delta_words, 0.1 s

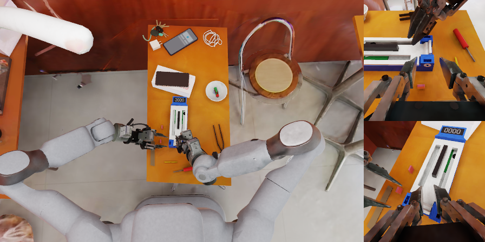R -16 1318 276, -34 75 56, 90 9 43, 22. L -77 1313 248, 81 59 -3, -4 0 -100, 39. Camera 1391, 0 97 25, 100 0 0

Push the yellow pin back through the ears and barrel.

R right 6 up 2 near 17 tipaway 2 ccw 8 open 1 L tipaway 0 open 1
